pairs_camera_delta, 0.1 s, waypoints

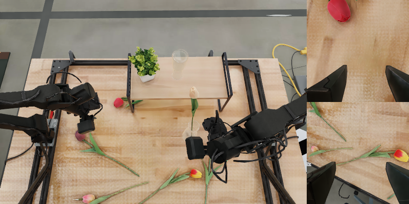R 139 160 778, -51 34 79, 85 8 51, 60. L -246 43 1003, 32 24 92, 24 92 -32, 45. Camera 1014, 0 -42 -91

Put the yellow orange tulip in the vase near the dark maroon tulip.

R: position x=-43 y=+40 z=+11 rotation rx=-13.6 ry=+17.4 rz=+16.1 grip=+1 | L: position x=-49 y=+28 z=-26 rotation rx=-2.2 ry=+2.7 rz=+18.6 grip=+1
